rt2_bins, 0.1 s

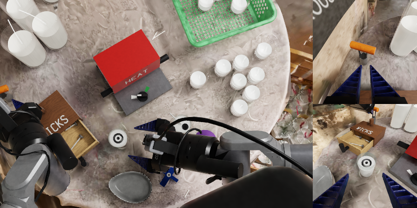R 293 46 69, 52 72 -46, 81 -58 0, 74. L 522 308 84, 82 23 -52, 27 -96 0, 19. Camera 184 30 1044, 18 -8 -98, -41 -91 0

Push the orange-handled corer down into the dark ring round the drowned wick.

0 128 128 128 128 128 128 71 129 128 128 128 128 128 211
